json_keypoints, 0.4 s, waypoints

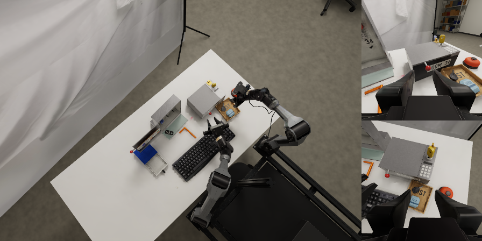R 352 -332 182, 51 12 -85, 23 -97 0, 52. L 347 -143 117, 86 -38 -33, -41 -91 -2, 41. Camera 189 252 1434, 21 -19 -96, -68 -73 -1
{"right": {"points": [291.2, -346.0, 284.1, 343.8, -296.9, 181.6, 360.6, -366.6, 181.9]}, "left": {"points": [243.7, -96.9, 156.3, 334.8, -170.8, 116.7, 360.0, -115.1, 117.8]}}

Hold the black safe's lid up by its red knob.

{"right": {"points": [291.1, -346.0, 284.0, 343.6, -296.4, 181.6, 360.7, -367.1, 181.8]}, "left": {"points": [249.6, -109.8, 146.7, 337.7, -186.6, 105.4, 364.8, -130.6, 106.1]}}
